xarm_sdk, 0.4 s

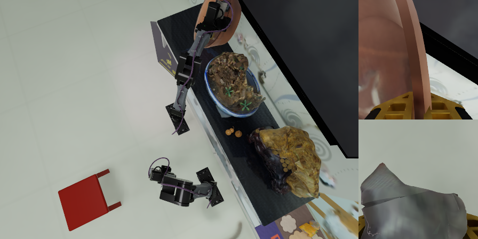R -243 -53 -138, -22 15 -96, 59 80 0, 61. L 470 562 264, 91 17 -38, 34 -84 42, 4. Camera -92 4 1055, 9 20 -98, 91 -42 0
right.set_servo_cartesian([-242.7, -52.6, -137.6, -179.8, -15.4, 143.5])
right.set_gripper_position(554)
left.set_servo_cartesian([470.5, 562.2, 264.4, 131.8, -55.6, 64.4])
left.set_gripper_position(39)

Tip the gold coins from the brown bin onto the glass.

right.set_servo_cartesian([-242.9, -52.5, -137.3, -179.8, -15.5, 143.5])
right.set_gripper_position(533)
left.set_servo_cartesian([470.4, 562.6, 271.7, 131.1, -56.5, 65.4])
left.set_gripper_position(0)
